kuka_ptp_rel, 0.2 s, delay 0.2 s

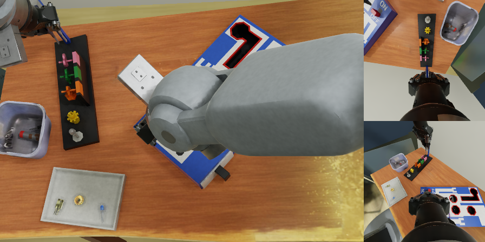R joints 22 65 -96 101 105 -21 23, 463 29 71, 31 39 -86, 78 -63 -1, 0. L joints -23 -53 92 -78 31 -12 48, 638 238 87, 39 10 -92, -25 97 -1, 20. Camera 152 -199 850, 36 21 -91, 8 -98 -19

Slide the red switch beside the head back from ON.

R: PTP_REL {A1 1.03, A2 -0.13, A3 -0.54, A4 0.92, A5 0.56, A6 0.25, A7 0.14}
L: PTP_REL {A1 0.00, A2 0.00, A3 0.00, A4 0.00, A5 0.04, A6 -0.05, A7 0.00}
L: GRIP(17.8)
